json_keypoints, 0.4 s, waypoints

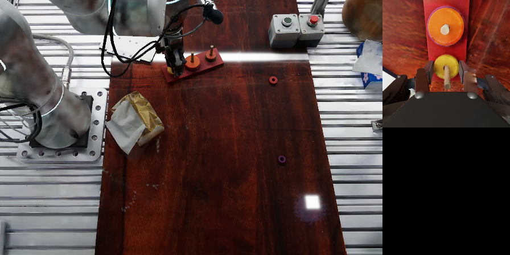R 305 171 29, 1 1 -100, 36 -93 0, 40. Camera 360 -353 847, -1 38 -93, 100 0 0
{"arm": {"points": [303.9, 170.4, 148.6, 293.8, 199.4, 28.7, 315.6, 143.3, 28.4]}}

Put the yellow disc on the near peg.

{"arm": {"points": [304.3, 171.6, 144.6, 291.2, 205.8, 24.4, 318.2, 136.8, 24.7]}}
